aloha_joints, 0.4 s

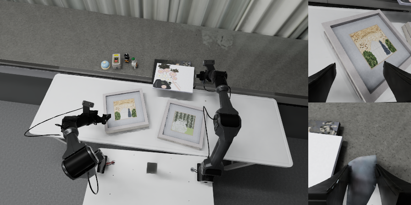R joints 2 117 -103 1 37 -6, 552 -288 163, 66 2 -75, 6 -100 3, 39. L joints 41 70 -29 -55 55 81, 246 303 131, 60 -37 -71, -28 -93 25, 85. Camera -110 6 1001, 46 1 -89, 7 -100 2
[0.721, 1.229, -0.502, -0.961, 0.952, 1.412, 0.85, 0.037, 2.046, -1.789, 0.024, 0.647, -0.105, 0.40]

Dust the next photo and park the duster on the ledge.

[0.721, 1.229, -0.502, -0.961, 0.952, 1.412, 0.85, -0.017, 2.256, -2.128, 0.003, 0.738, -0.029, 0.00]
